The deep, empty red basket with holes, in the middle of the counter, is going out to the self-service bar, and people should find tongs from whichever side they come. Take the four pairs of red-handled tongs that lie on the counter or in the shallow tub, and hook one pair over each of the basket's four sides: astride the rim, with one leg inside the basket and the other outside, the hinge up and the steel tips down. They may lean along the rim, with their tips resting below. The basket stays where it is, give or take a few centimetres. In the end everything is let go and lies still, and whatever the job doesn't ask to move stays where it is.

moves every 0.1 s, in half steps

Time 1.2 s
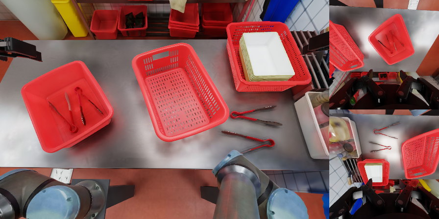C565 R598579328501587550400500501088 L401583327499588548400499499087

R503512495497508501462 L497514505498498499462
R503524490493514501462 L494528510497496501462
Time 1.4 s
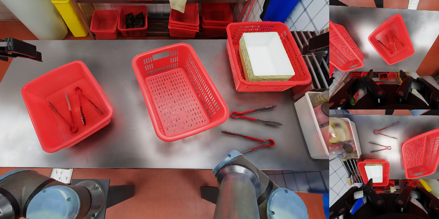C565 R598579328501587549400500501085 L401583327499588548400499499086

R508558477483532502465 L484566525491488500464
R511582467477546503481 L475592536488484500479
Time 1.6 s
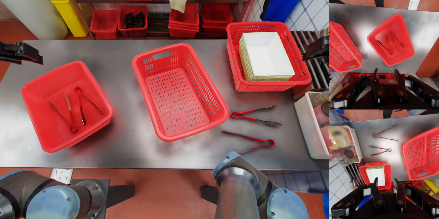C565 R599585325506590543401500514052 L399590330497589545400499495053

R518616455471564507500 L468620549480476498493
R520628452470572508500 L467628550477474496500
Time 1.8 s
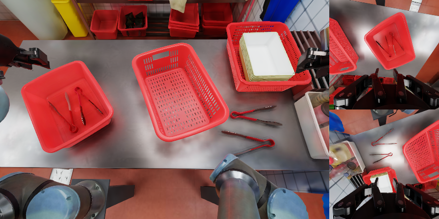C565 R601596321512594533406500534050 L397601335494592539401499488050

R525640447472576514500 L465634554469468494500
R528640447474578518500 L465634554464464491500
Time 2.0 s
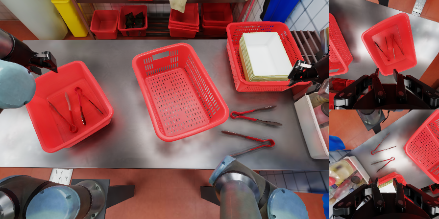C565 R602605318514596524414501551050 L394610338493595532402500480050

R532642442478578519500 L466632557458460488500
R533644441479578520500 L466630557455458482500
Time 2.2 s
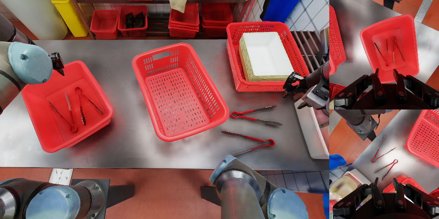C565 R606622311512599510434500575050 L390625345494599515406500465050

R536642436484576525500 L463628557458462481500
R536642433483576530500 L462628559462466481500
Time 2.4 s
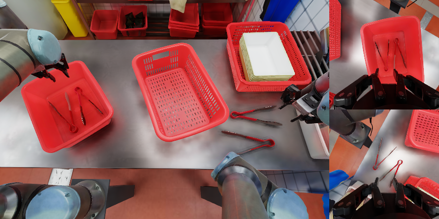C565 R609635305505600503454500589050 L387637350500600501411500454050

R534636432488574534500 L463626557469474482500
R532634431488572537500 L463624557473478483500
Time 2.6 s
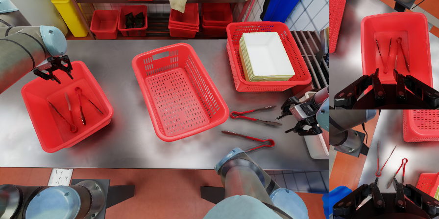C565 R612648299494600498476500597050 L384649355506599491415500447050

R521630446495556529500 L474620538482486487500
R509628459498540524500 L486618522488490493500
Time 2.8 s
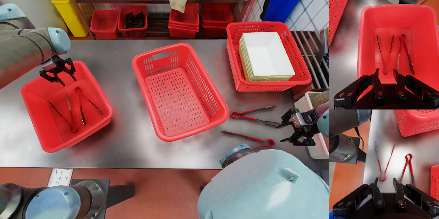C565 R614657294486599498491501600050 L381657359509599486417500444050

R497598480500520512500 L498590503495496497500
R494570490501510507500 L501564498
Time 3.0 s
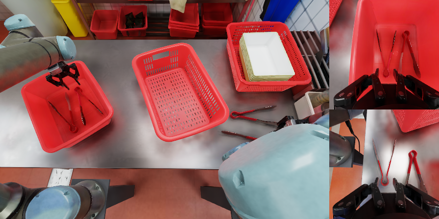C565 R614667292481598500499500600050 L381667359511598484418500442050

R496530500 L503528495
R497514501 L502512497
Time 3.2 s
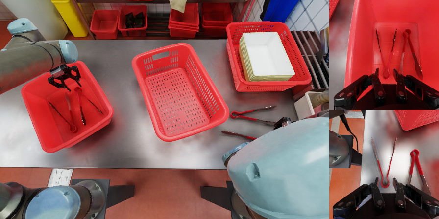C565 R613671292480598500500500600050 L381670359511598484418500442050

hold
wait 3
R489514499 L504516493
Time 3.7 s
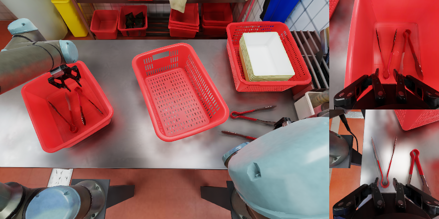C565 R613672292480598500500500600050 L381670359511598484418500442050

R479530497500498500500 L508532486
R469550494 L510552483
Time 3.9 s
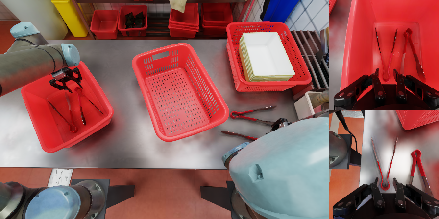C565 R611675291480598500499500600050 L382674357511598484418500442050

R471556495500496500500 L510558483
R479552497500498500460 L507554488500500500460
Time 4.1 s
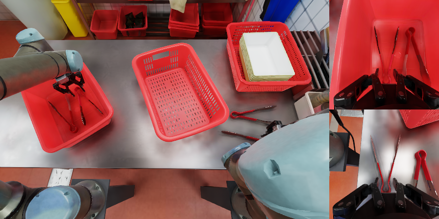C565 R609679291481598500498500600050 L383678356511598484418500442050

R485544498500498500460 L505544491500500500460
R494526499500500500460 L502526497500500500460
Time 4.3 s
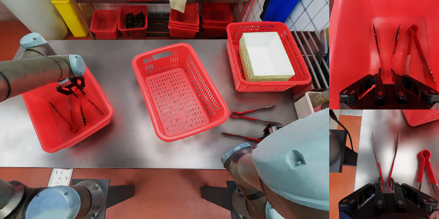C565 R608683291481598500498500600025 L383682355511598484418500442026

R494512499500500500468 L502512497500500500467
R498500499500500500483 L500502500500500500481
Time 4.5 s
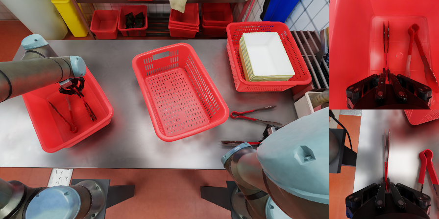C565 R607684291481598500498500600006 L383683355511598484418500442006

R498500499500500500493 L500502500500500500492
R498486499 L502486501
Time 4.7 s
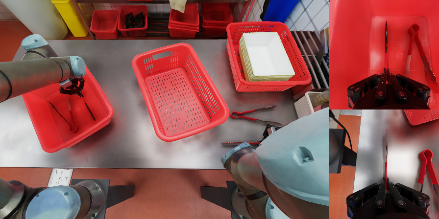C565 R607684291481598500498500600004 L384683355511598484418500442003

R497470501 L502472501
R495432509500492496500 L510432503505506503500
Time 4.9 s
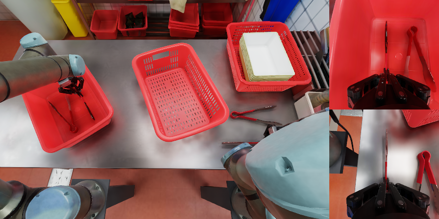C565 R607680291481598500497500600004 L384680355511598484418500442003

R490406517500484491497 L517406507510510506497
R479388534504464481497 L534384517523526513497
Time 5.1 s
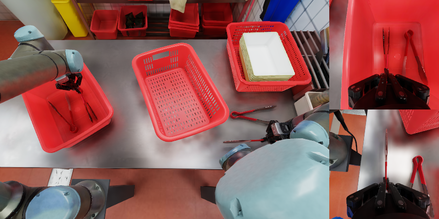C565 R606674292483599499493500600004 L385673355509599487417500445000

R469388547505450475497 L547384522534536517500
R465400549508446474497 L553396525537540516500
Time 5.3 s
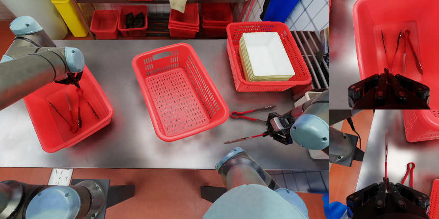C565 R603661298492600499474499597004 L390660358502600499410501457000

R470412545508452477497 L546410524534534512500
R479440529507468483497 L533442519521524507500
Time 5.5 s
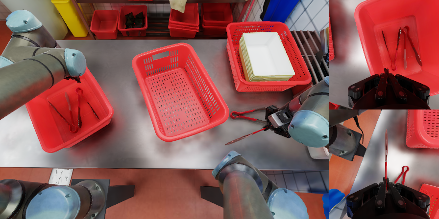C565 R600654301499600501461499592004 L394653360498600508406501466000

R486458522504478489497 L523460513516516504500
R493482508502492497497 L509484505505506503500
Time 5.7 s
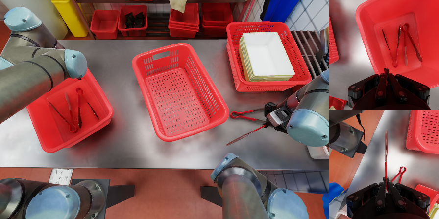C565 R599651303502600502456499590004 L396650360498599511405501470000

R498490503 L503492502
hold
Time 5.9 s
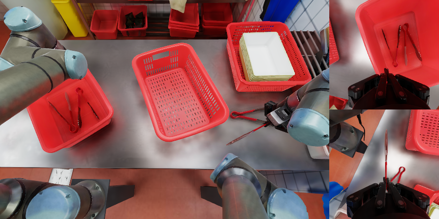C565 R599650303502600503455499589004 L396650360497599513404501471000

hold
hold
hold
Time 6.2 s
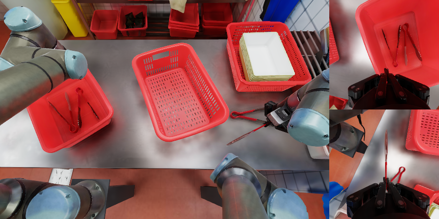C565 R599650303502600503455499589004 L397650360497599513404501471000

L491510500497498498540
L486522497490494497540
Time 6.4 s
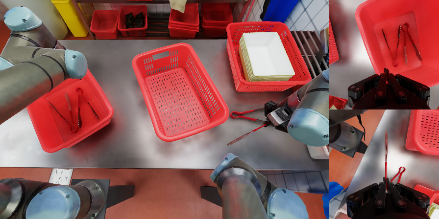C565 R599650303502600503455499589004 L396650361498599511405501470007

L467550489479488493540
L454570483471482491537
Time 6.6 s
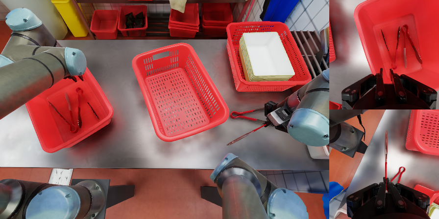C565 R599650303502600503455499589004 L393655360499600505406501466031

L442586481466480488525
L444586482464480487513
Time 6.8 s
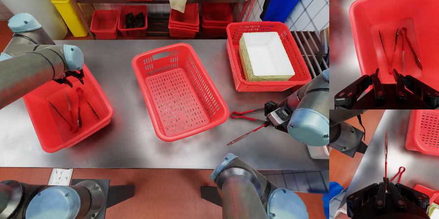C565 R599650303502600503455499589004 L388663358503600494408501460049

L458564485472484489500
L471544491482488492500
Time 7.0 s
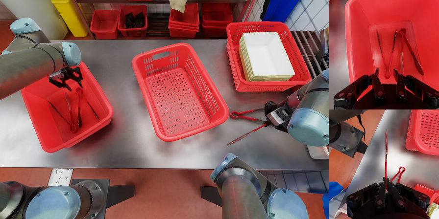C565 R599650303502600503455499589004 L384668357507599486410500456050

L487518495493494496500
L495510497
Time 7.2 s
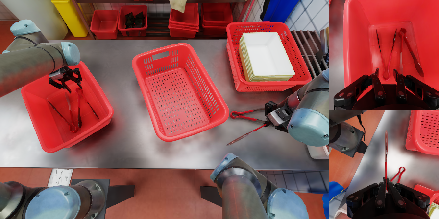C565 R599650303502600503455499589004 L383670356509598483411500454050

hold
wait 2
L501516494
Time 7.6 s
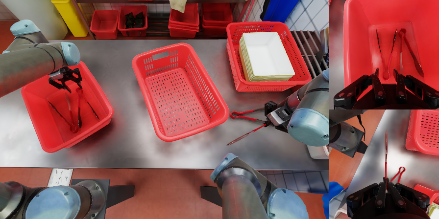C565 R599650303502600503455499589004 L383671356509598483411500454050

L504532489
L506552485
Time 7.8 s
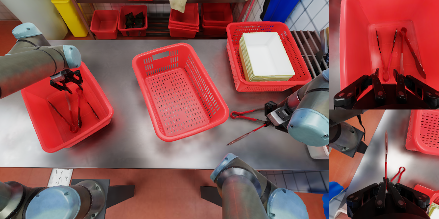C565 R599650303502600503455499589004 L383674355509598484411500454050

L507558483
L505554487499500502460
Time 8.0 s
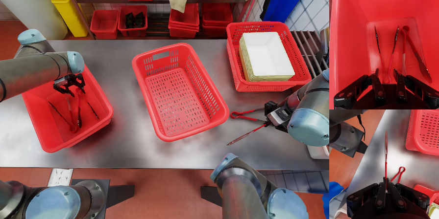C565 R599650303502600503455499589004 L384679354509598483411500454049

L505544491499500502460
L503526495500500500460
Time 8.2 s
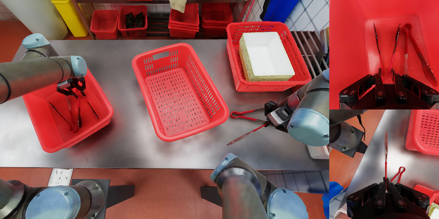C565 R599650303502600503455499589004 L384682353508598483411500454026

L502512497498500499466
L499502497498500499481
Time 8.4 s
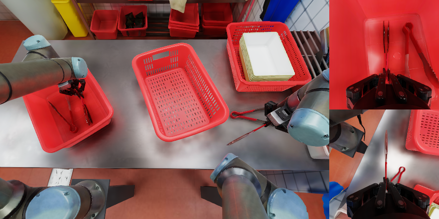C565 R599650303502600503455499589004 L384683353509598483411500454006

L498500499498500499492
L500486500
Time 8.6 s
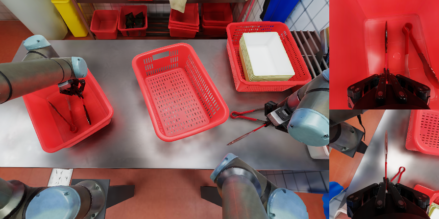C565 R599650303502600503455499589004 L384683353509598483411500454004

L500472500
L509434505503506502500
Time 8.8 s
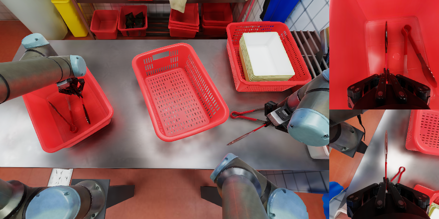C565 R599650303502600503455499589004 L384681353509598482411500454004

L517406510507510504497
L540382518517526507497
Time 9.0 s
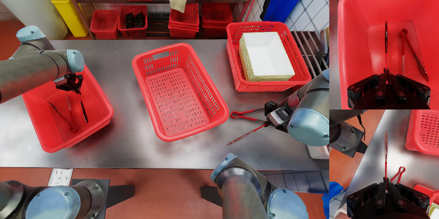C565 R599650303502600503455499589004 L386674353508598484410500457004

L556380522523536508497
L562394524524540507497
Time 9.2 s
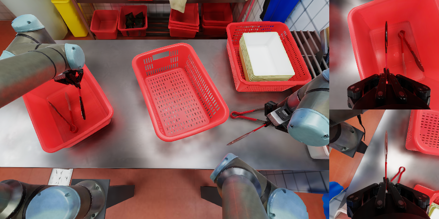C565 R599650303502600503455499589004 L392660356503600492405501470004

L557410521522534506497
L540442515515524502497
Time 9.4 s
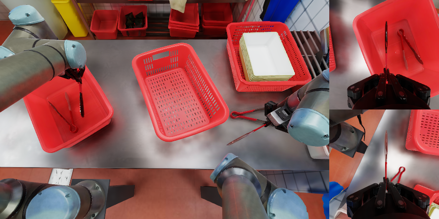C565 R599650303502600503455499589004 L397653358501600498402501479004

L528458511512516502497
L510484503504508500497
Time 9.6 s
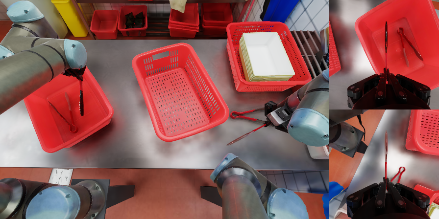C565 R599650303502600503455499589004 L398650359501600501401501483004

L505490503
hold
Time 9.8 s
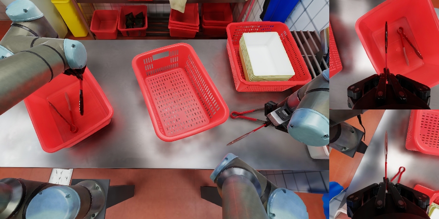C565 R599650303502600503455499589004 L399649359501600502401501485004

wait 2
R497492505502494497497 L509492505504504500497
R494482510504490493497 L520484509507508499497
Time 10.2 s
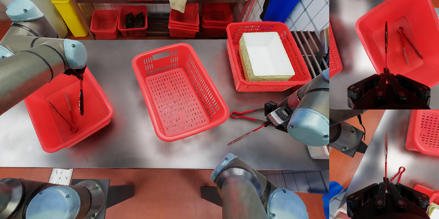C565 R598649303503600503453499588004 L400648359501600503401501486004

R484458528511476485497 L548462525518522501497
R477442540514468480497 L568448534525530500497
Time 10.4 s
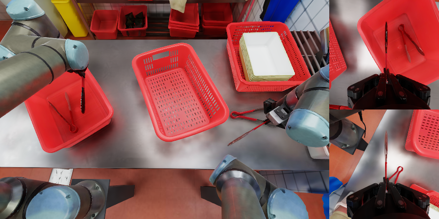C565 R597646306507599507447498585004 L404645362501600509400502493004

R466418557522454473497 L594428549535542499497
R459408564528448470497 L605420554540548495497
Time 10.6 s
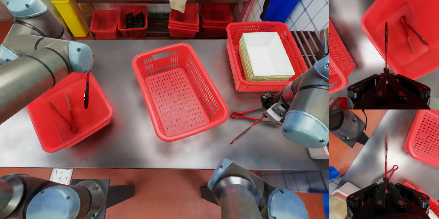C565 R594638311514598515435497576004 L413638366504598520400503507004

R450400573535442471497 L614414559544552491497
R444402574536442472497 L615414560545552489497
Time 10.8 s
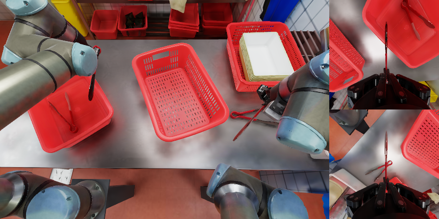C565 R589629318519594529422497562004 L424630372511594532403504524004

R434404577539442476497 L617418561545552482497
R426408578541444480497 L618420564544552479497
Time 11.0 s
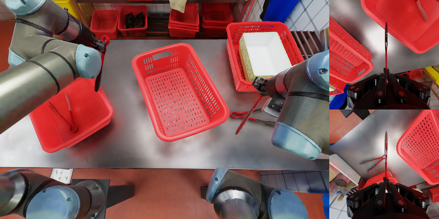C565 R583620325519588544411496546004 L434623378523588542409504540004

R416414579546444484497 L618422568545554473497
R412422579546446487497 L619424569544552470497
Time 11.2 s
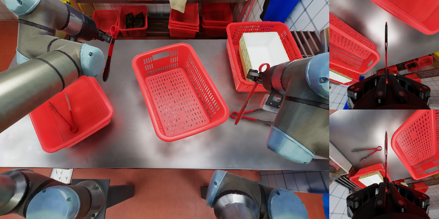C565 R576612333514579560404495529004 L445616384538578549417505556004

R413434577548446492497 L621428570540552465497
R417440577547446494497 L622430569535552462497
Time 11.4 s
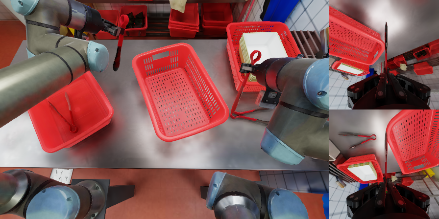C565 R568606340505568573401494511004 L457609390555567551428506570003

R426446575548446500497 L622432569531552460497
R429450573548448504497 L621434566527552460497
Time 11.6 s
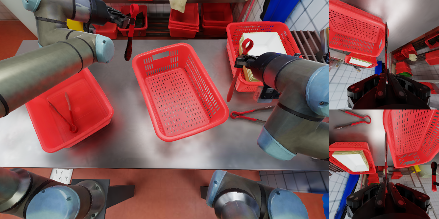C565 R561600347491556582400494493004 L468603397571554546442507581003

R441458563543454508497 L609444559521546463497
R448466556538458510497 L595450551516540468497
